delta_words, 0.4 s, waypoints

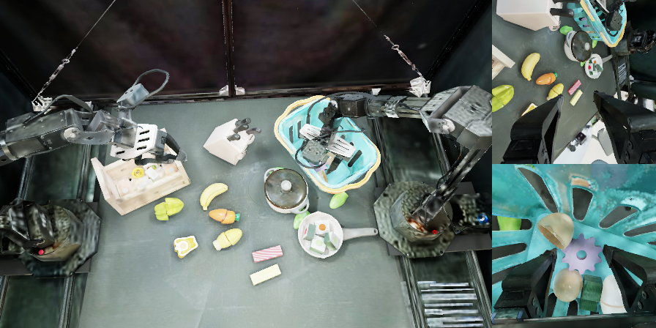R 204 955 432, -12 93 -34, -82 10 57, 58. L -148 697 332, 67 73 10, 73 -65 -20, 35. Camera 973, 0 91 42, 100 0 0

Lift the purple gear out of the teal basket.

R left 1 down 5 away 1 tipaway 3 cw 2 tipleft 4 close 1 L right 70 up 30 near 33 tipnear 12 ccw 7 tipright 13 open 1
